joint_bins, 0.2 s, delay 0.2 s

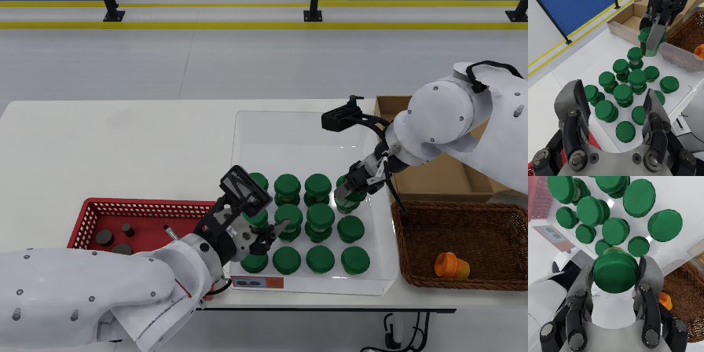R joints 14 -57 -19 -71 23 -5 62, 528 -126 202, 8 39 -92, 61 -75 -26, 60. L joints -12 -48 36 -118 6 36 11, 468 22 241, 74 -60 -31, -67 -71 -21, 76. Camera 153 18 773, 57 2 -82, 1 -100 -2

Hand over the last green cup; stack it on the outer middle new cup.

125 125 130 126 112 142 134 105 125 141 130 121 122 131 123 163
